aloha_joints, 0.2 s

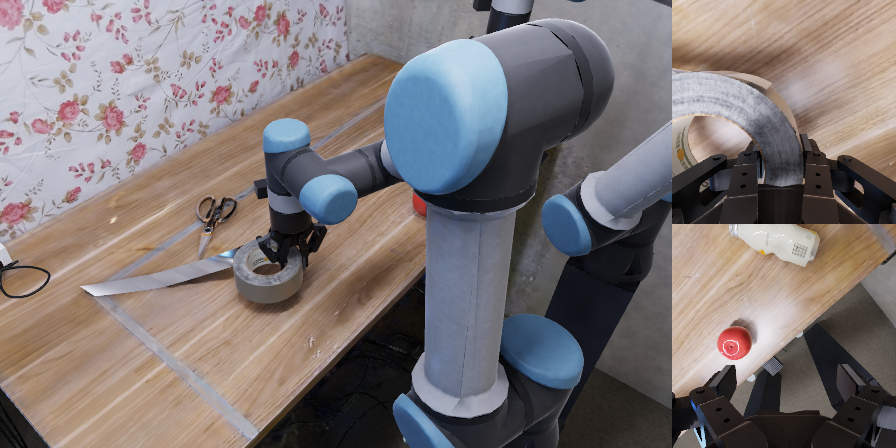R joints -205 -116 116 -90 -89 18, 337 -254 297, 0 1 -100, -68 -74 -1, 85. L joints -199 -81 125 -134 -90 11, 469 233 64, 0 0 -100, -50 -87 0, 27. Camera -64 775 824, 47 -59 -66, -78 -63 1
[-3.471, -1.409, 2.178, -2.339, -1.570, 0.197, 0.32, -3.578, -2.021, 2.027, -1.575, -1.554, 0.308, 1.00]

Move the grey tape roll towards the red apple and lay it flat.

[-3.627, -1.420, 2.189, -2.338, -1.571, -0.064, 0.00, -3.578, -2.021, 2.027, -1.575, -1.554, 0.308, 1.00]
